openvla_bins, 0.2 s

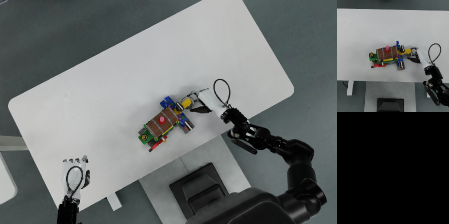R 95 -39 1355, -94 19 29, -19 -98 1, 56, tips -68 122 184, -64 189 194, -65 125 143, -84 131 131, -103 137 120. L -294 200 1124, 31 -11 94, -14 -99 -7, 26, tips 38 114 195, 42 173 210, 45 124 155, 66 127 146, 87 134 139. Camera 1395, 0 -11 -99

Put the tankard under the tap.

128 128 128 128 128 128 30 128 128 128 128 128 128 128 128 128 128 128 128 128 128 128 128 128 128 128 128 128 88 128 128 128 128 128 128 128 128 128 128 128 128 128 128 128
